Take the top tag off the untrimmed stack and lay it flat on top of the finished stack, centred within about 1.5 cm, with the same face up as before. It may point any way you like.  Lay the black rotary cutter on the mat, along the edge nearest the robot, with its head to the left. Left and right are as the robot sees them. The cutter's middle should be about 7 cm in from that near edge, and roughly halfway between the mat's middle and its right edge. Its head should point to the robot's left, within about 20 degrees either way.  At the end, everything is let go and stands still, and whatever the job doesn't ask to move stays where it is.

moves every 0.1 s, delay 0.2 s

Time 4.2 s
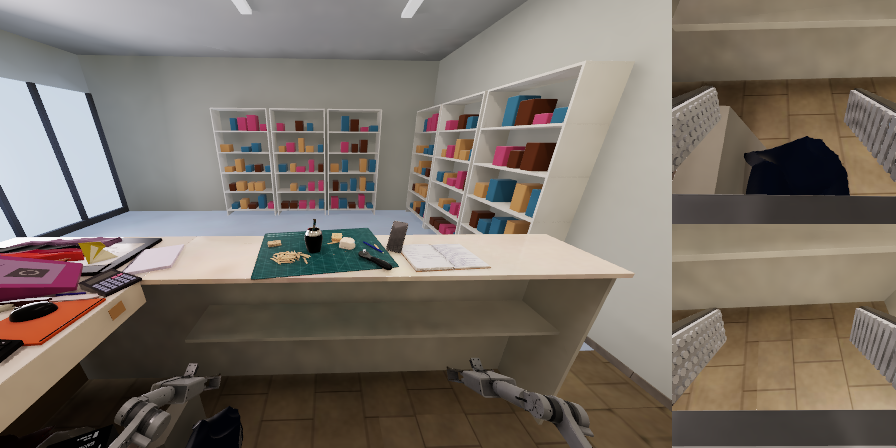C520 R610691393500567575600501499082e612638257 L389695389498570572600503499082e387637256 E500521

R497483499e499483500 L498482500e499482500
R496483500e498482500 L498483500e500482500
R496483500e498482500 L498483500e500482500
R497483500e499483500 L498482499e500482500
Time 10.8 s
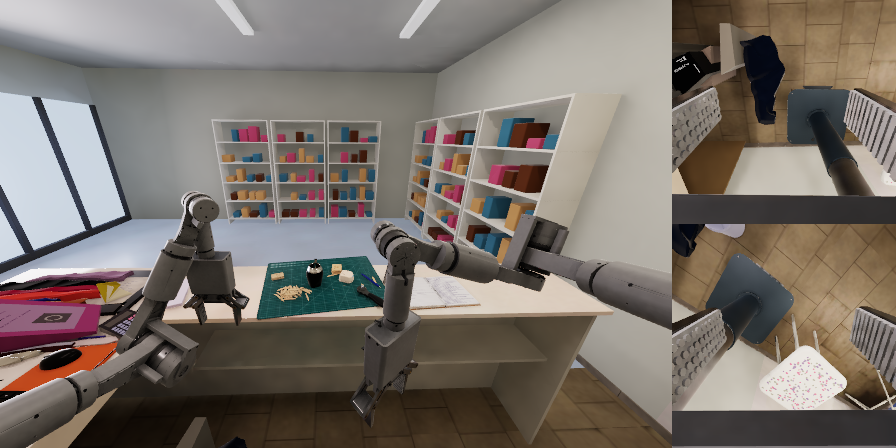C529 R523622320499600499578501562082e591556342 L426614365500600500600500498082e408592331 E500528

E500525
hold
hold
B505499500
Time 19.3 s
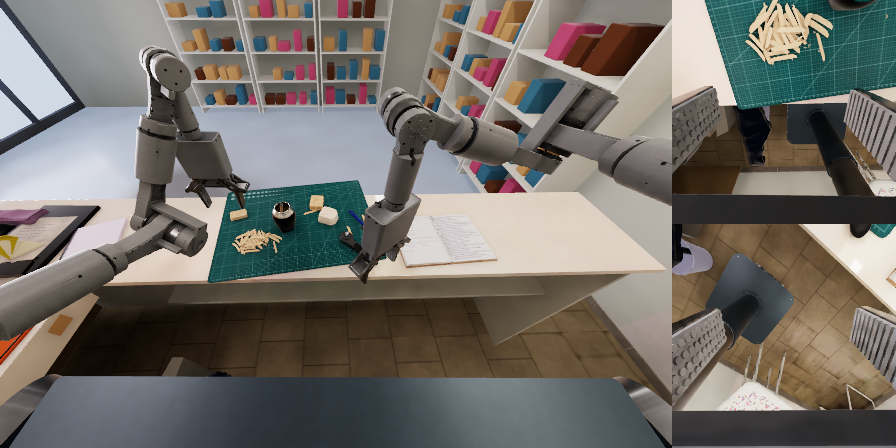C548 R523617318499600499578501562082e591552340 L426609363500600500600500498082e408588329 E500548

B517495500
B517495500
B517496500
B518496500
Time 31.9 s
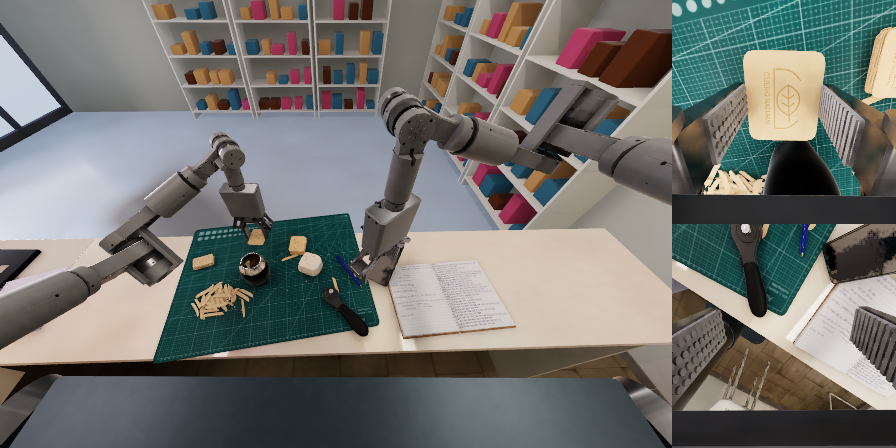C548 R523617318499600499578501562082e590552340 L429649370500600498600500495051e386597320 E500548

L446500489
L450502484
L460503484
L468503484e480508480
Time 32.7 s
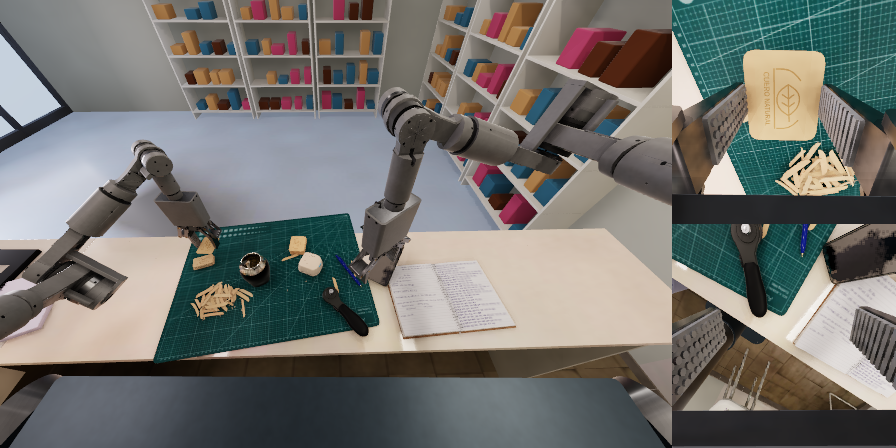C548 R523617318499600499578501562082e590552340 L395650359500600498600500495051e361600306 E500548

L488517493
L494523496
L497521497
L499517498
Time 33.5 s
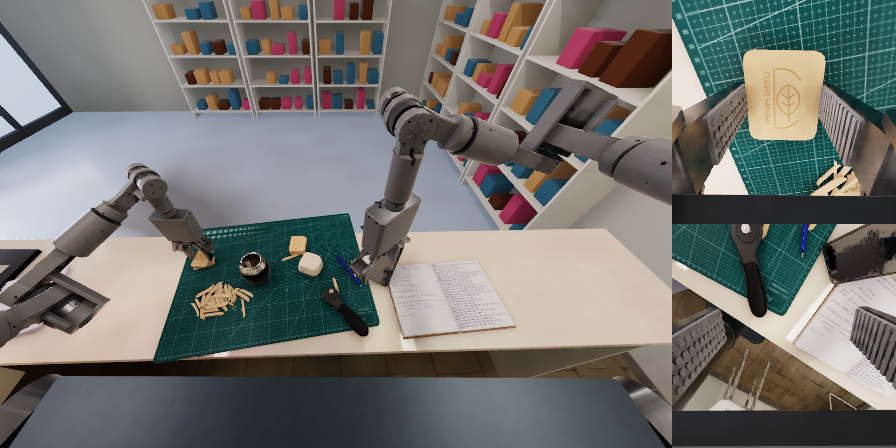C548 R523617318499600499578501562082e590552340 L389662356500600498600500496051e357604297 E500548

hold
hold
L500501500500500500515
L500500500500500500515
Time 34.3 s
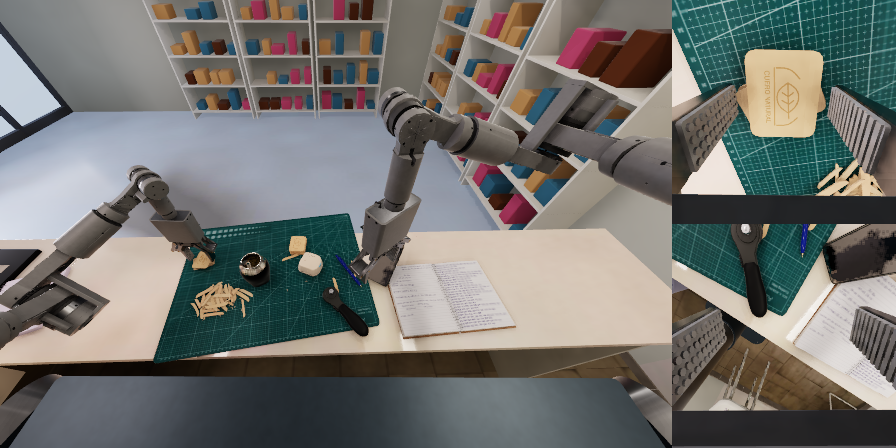C548 R523617318499600499578501562082e590552340 L389662356500600498600500496064e357604297 E500548

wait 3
R497505499
R495509497
R489520494500498499491 L500496500
R484530491500497499491 L500492500
R479540487500496499484 L499482501
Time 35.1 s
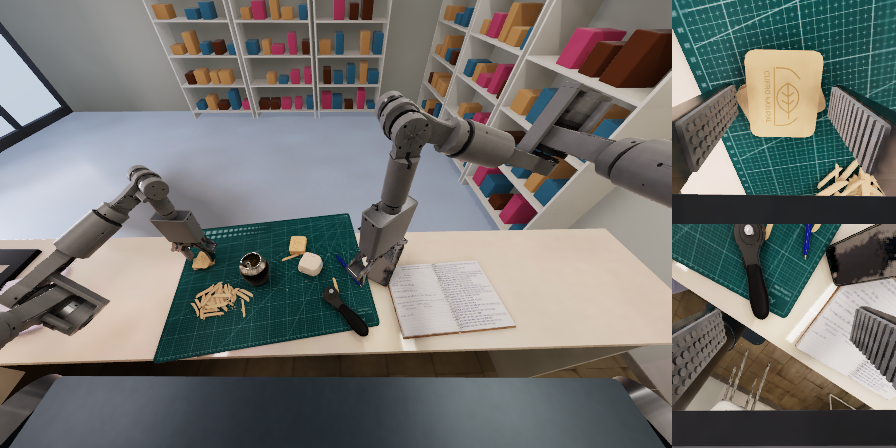C548 R520621317500600500578500563081e587555339 L389662356500600498600500496064e357604298 E500548

R476548485500495499491 L497473501
R481548486499496499492 L494468503
R487546490499497499500 L491466505
R492538494 L491471505
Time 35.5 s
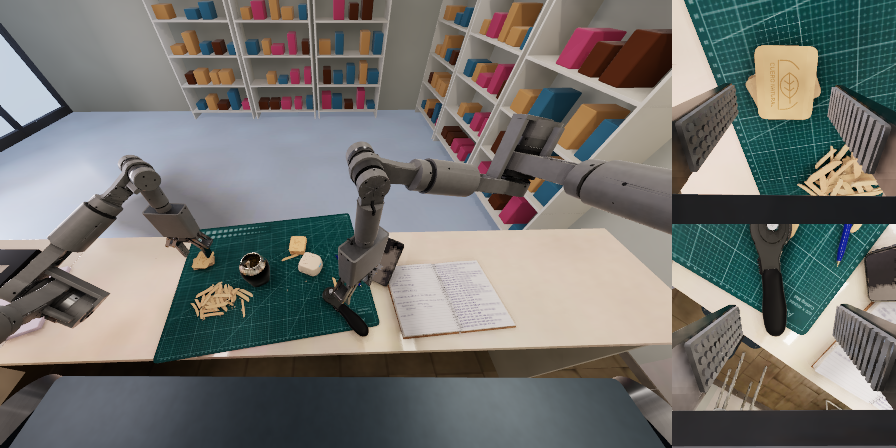C548 R511640312500600500573500568063e580565335 L387652356500600497600500495064e356601301 E500548

R498530497e499523491 L493477504
R500520497e500517493 L496484503
R500513498 L497491502
R500506500 L498496501
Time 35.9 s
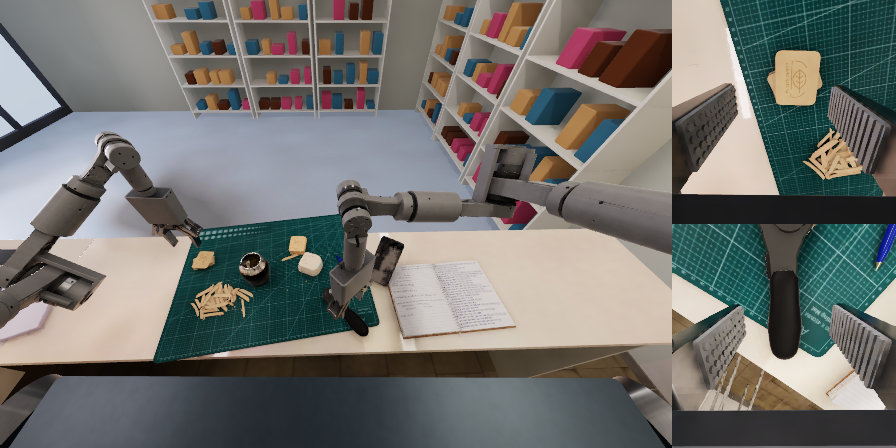C548 R509654310502600499573499569060e578573332 L384642357500600498600500496064e354597304 E500548

hold
hold
hold
hold
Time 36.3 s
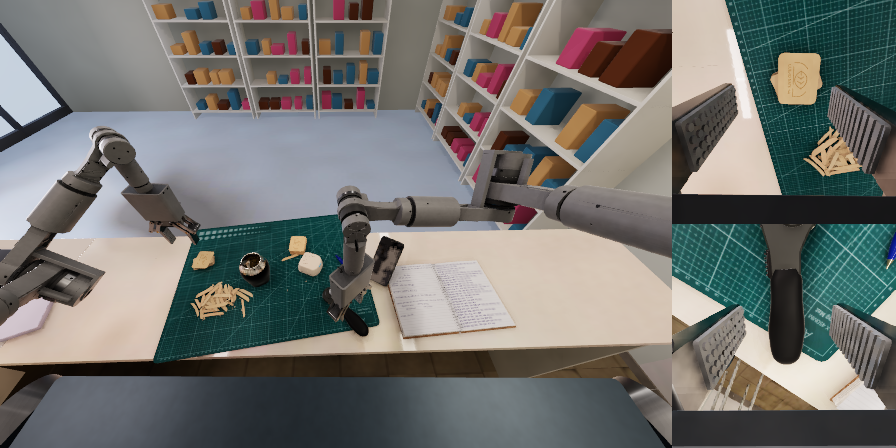C548 R509655311501600500573499569060e578575331 L384640357500600498600500496064e354596305 E500548

R500504499
R500508499
R500515499
R501521498501499500500
R501519498
R501515499
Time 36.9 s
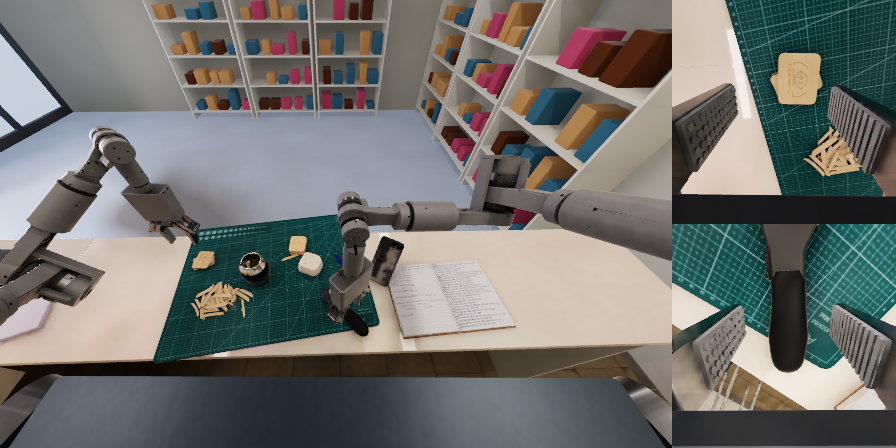C548 R509660311501600501572499569060e578577330 L384640357500600498600500496064e354596305 E500548

R501511499
R501508499
R500504500500500501495
R500501500500500501495
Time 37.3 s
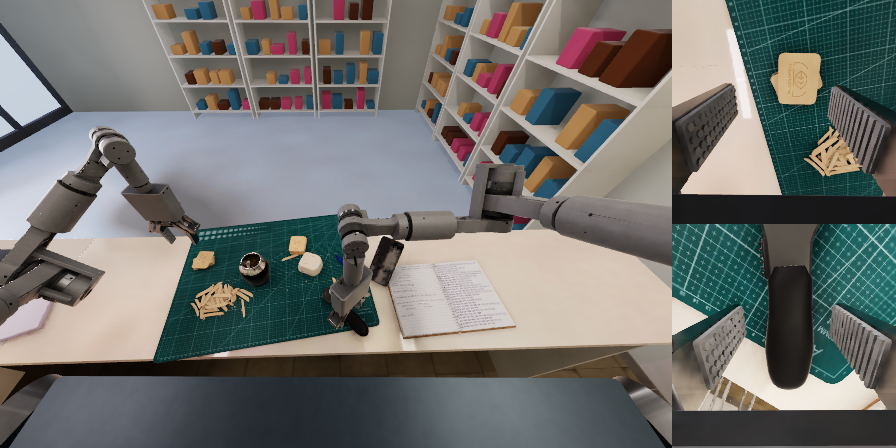C548 R509665310501600501572499569060e579580329 L384640357500600498600500496064e354596305 E500548

R500500500500500500494
R500501500500500500494
R500501500500500500494
R500500500500500500494
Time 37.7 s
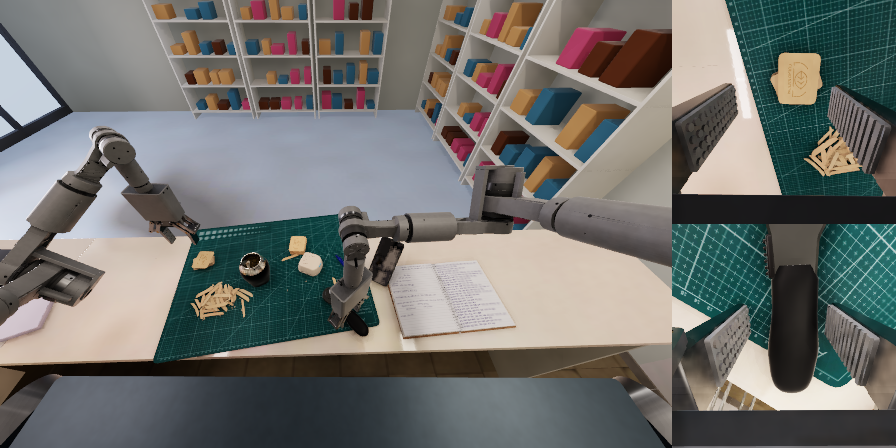C548 R509666310500600501572500569052e579581329 L384640357500600498600500496064e354596305 E500548

R500500500500500500494
R500501500500500500495
R500501500500500500494
R500500500500500500494
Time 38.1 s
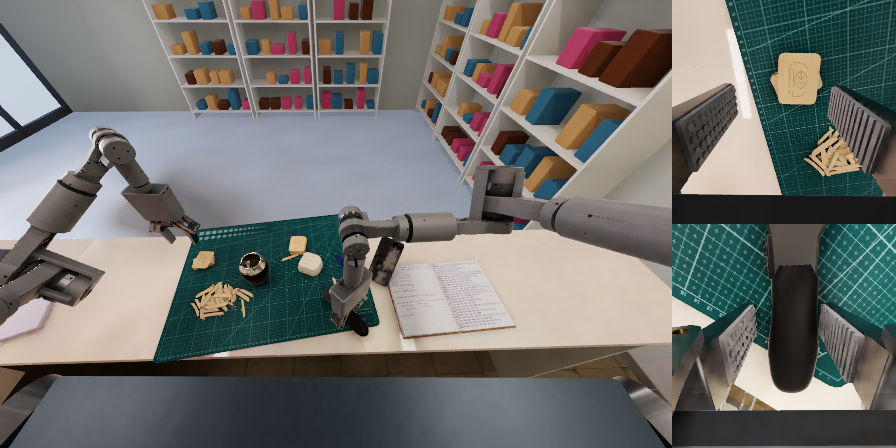C548 R509666310500600501572500569041e579581329 L384640357500600498600500496064e354596305 E500548

R500500500500500500495
R500500500500500500494
R500500500500500500494
R500501500500500500495
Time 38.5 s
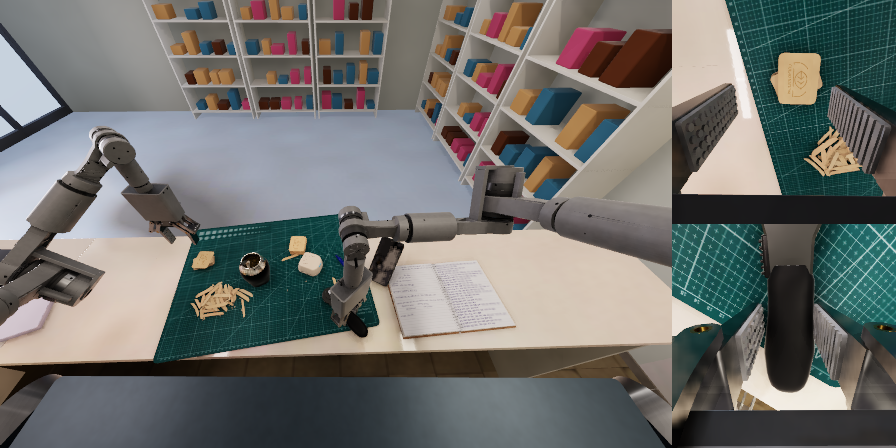C548 R509666310500600501572500569035e579581329 L384640357500600498600500496064e354596305 E500548

R500501500500500500494
R500500500500500500495
R500500500500500500495
R500500500500500500507
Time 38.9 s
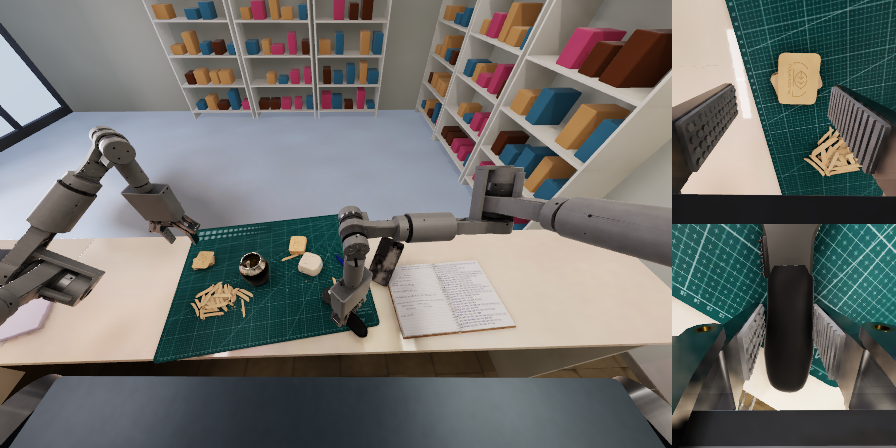C548 R509666310500600501572500569033e579581329 L384640357500600498600500496064e354596305 E500548

hold
hold
hold
R500495500
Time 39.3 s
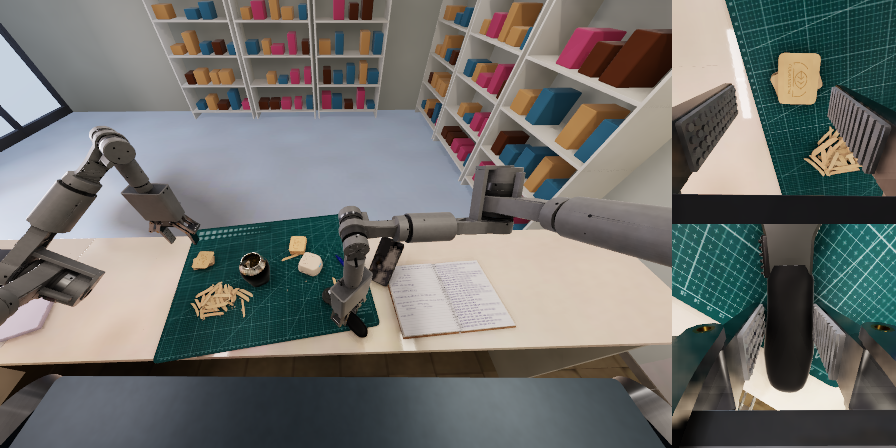C548 R509666310500600501572500569033e579580329 L384640357500600498600500496064e354596305 E500548

R500490500
R500483500
R499477501
R499482501
R499489501
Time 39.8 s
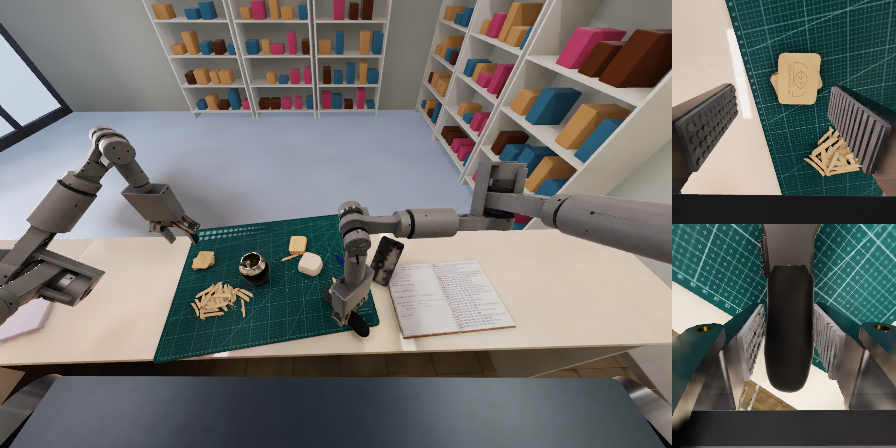C548 R509659309501600500572499570033e579578330 L384640357500600498600500496064e354596305 E500548

R500495501
hold
hold
hold
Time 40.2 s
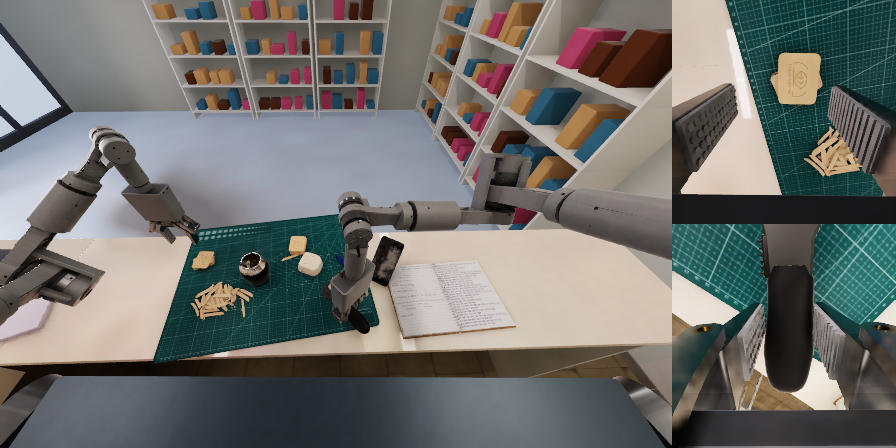C548 R509656309500600500571499570033e578576331 L384640357500600498600500496064e354596305 E500548

hold
R498501500500498500500
R497501501500495500500
R494501503500488500500
R492502504500483500500
R489502506500477499500
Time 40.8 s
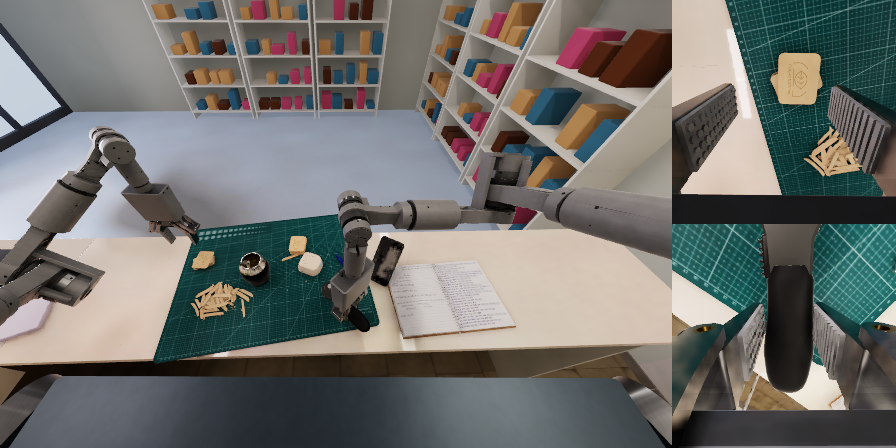C548 R508656311500600500565500576033e577575331 L384640357500600498600500496064e354596305 E500548

R486502507500472499500
R484502507500471500500
R485502507500471500500
R487502507500474500500
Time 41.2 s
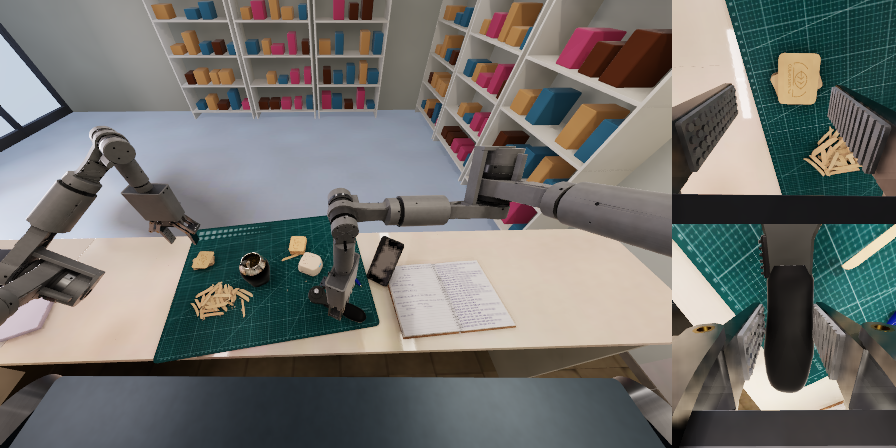C548 R502657313500600500529500596033e572572331 L384640357500600498600500496064e354596305 E500548

R489502506500478500500
R492502504500483500500
R493502503500487500500
R495507503500490500500
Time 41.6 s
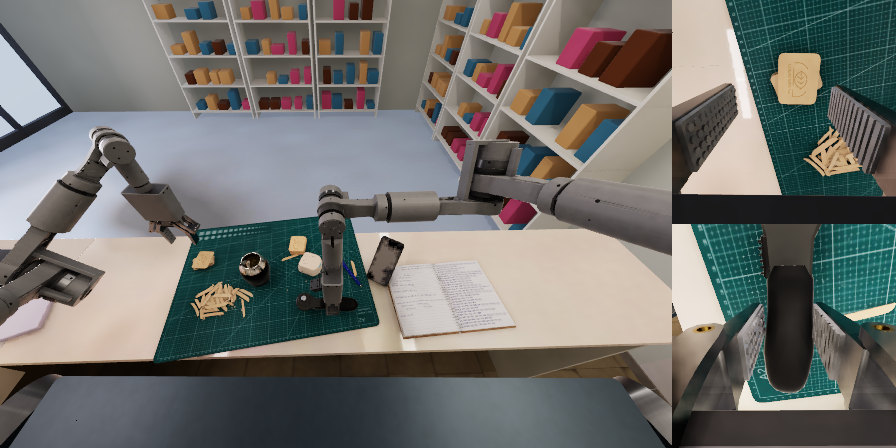C548 R497658316500600500494500600033e568569331 L384640357500600498600500496064e354596305 E500548

R496512502500492500500
R498514501500496500500
R500515499
R501512499
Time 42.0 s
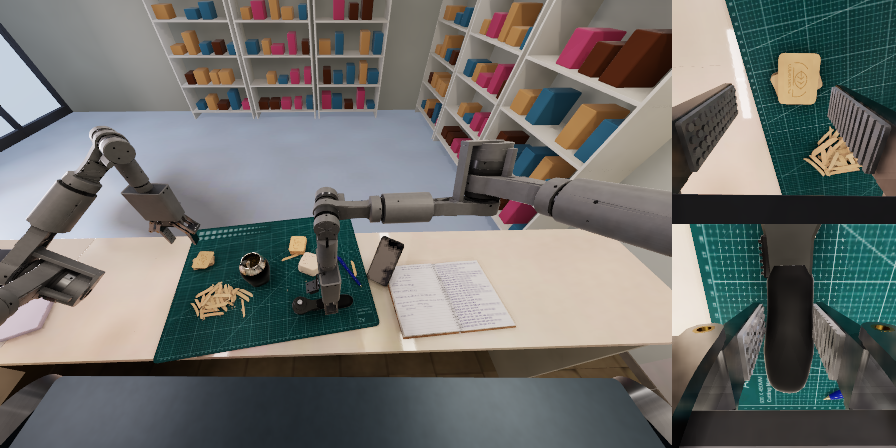C548 R495661317499600501482499598033e567570330 L384640357500600498600500496064e354596305 E500548

R501509500
R500505500
hold
hold
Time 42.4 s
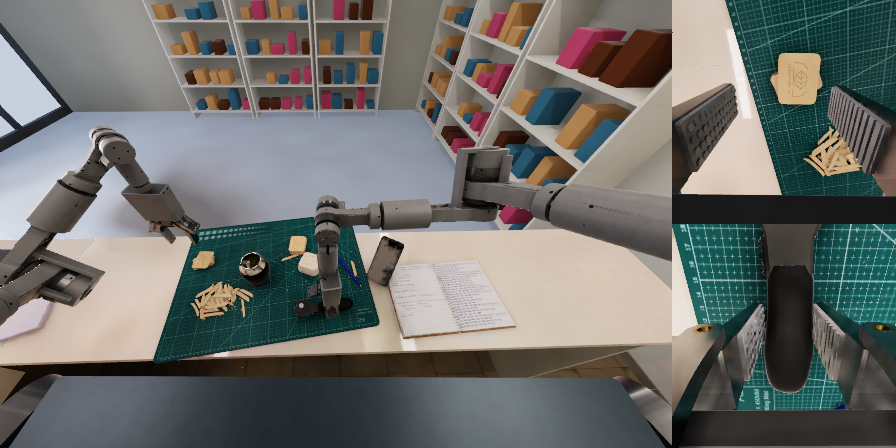C548 R496665317500600501482499598033e567572329 L384640357500600498600500496064e354596305 E500548

hold
R500501500500500500525
R500501500500500500525
R500500500500500500520
R500500500500500500505
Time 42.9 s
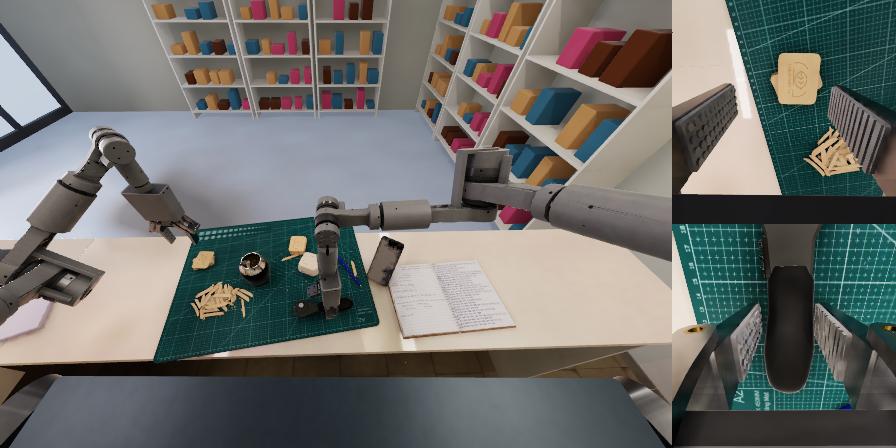C548 R496665317500600501482499598053e567572329 L384640357500600498600500496064e354596305 E500548

hold
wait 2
R500495500
R500490500
R500479500
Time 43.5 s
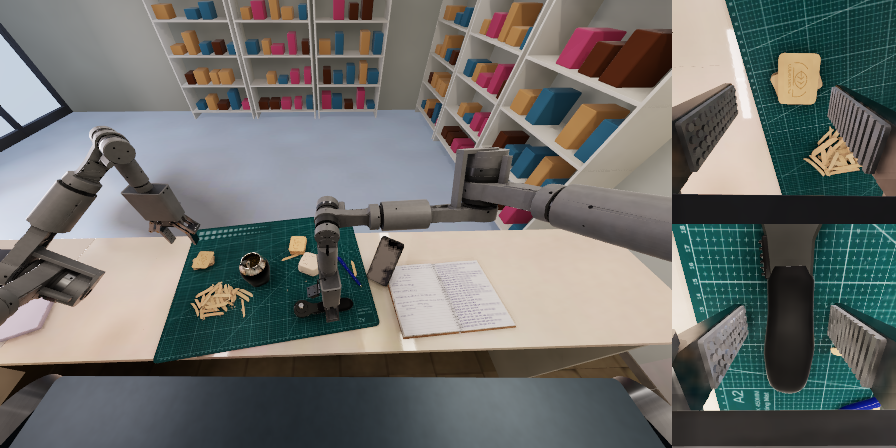C548 R496665316500600501482499598057e567571329 L384640357500600498600500496064e354596305 E500548

R499469500
R499462501
R499458501
R498464502
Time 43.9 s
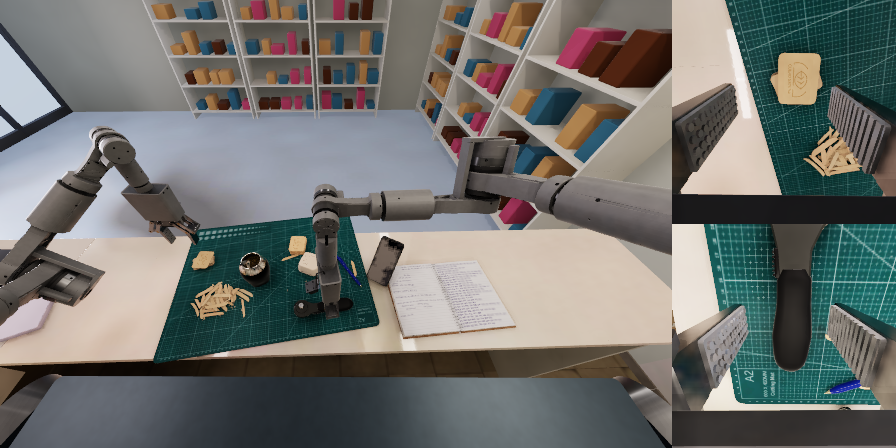C548 R496653316500600500482500598057e566566331 L384640357500600498600500496064e354596305 E500548

R499470502
R499480501
R499489501
R500495500
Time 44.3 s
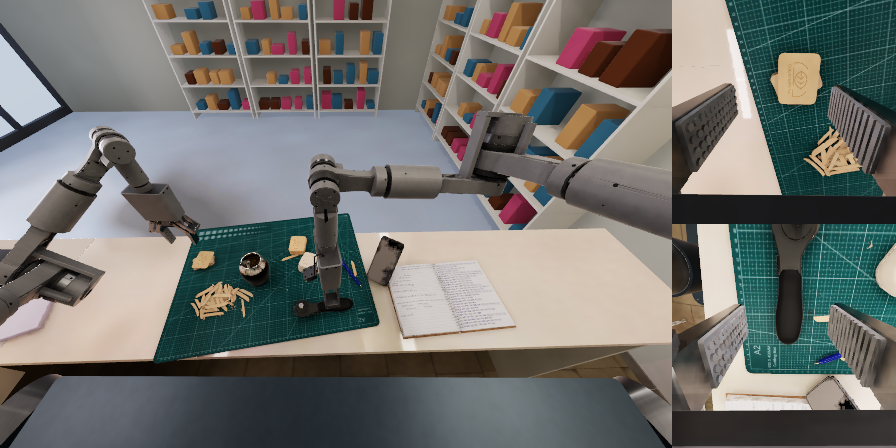C548 R495639316499600500482500598057e566559333 L384640357500600498600500496064e354596305 E500548

hold
hold
hold
hold
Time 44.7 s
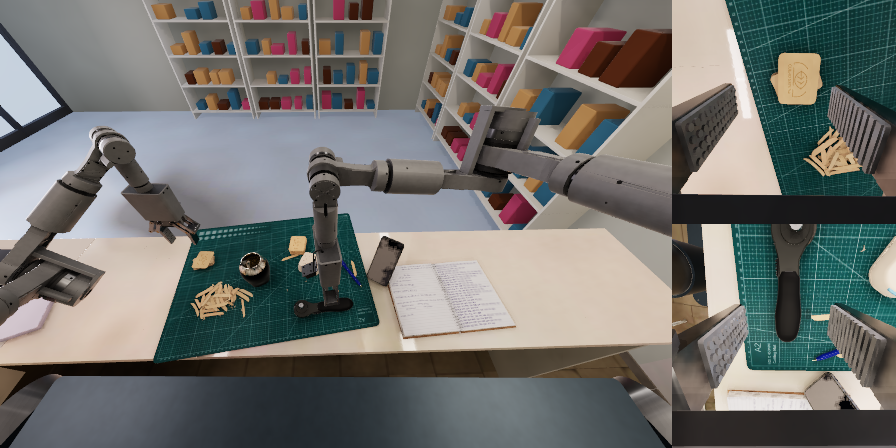C548 R495639316499600500482500598057e566557333 L384640357500600498600500496064e354596305 E500548

hold
hold
hold
hold
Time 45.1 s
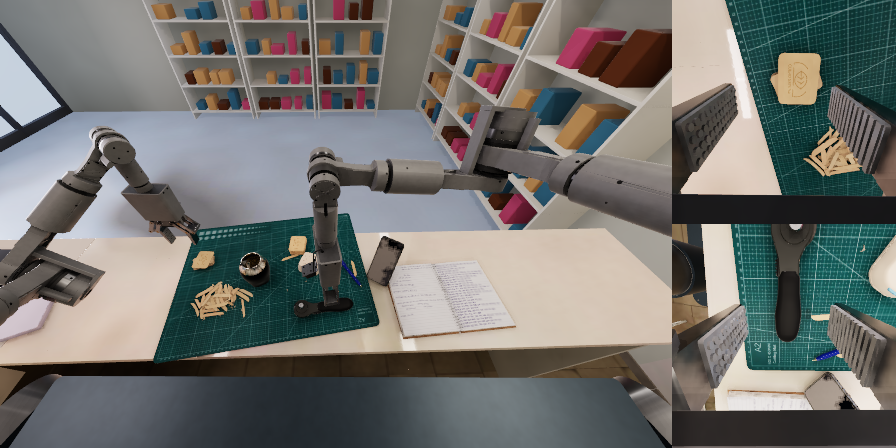C548 R495638316499600500482500598057e566557333 L384640357500600498600500496064e354596305 E500548

hold
hold
hold
hold
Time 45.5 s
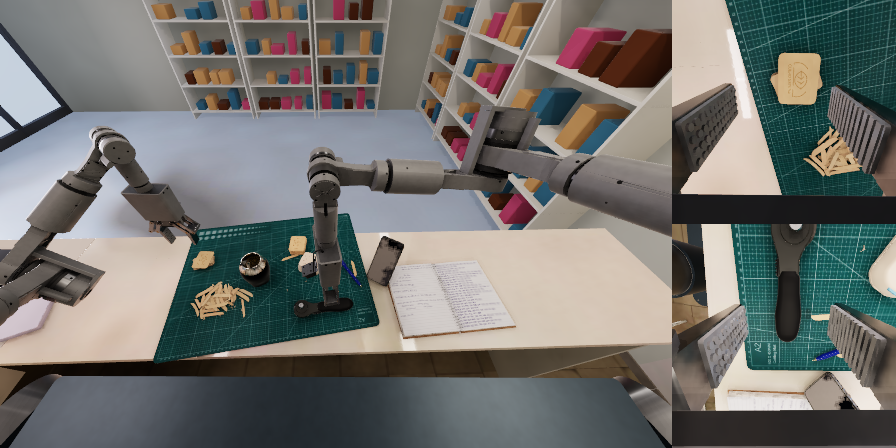C548 R495638316499600500482500598057e566557333 L384640357500600498600500496064e354596305 E500548

hold
hold
hold
hold
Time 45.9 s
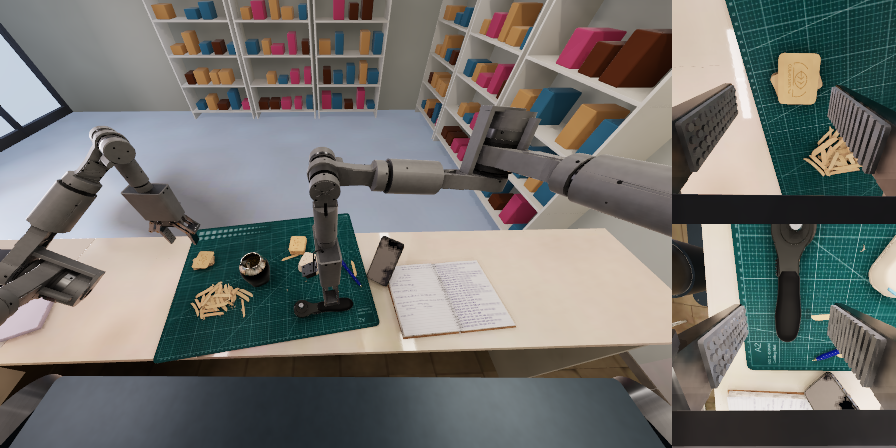C548 R495638316499600500482500598057e566557333 L384640357500600498600500496064e354596305 E500548

done
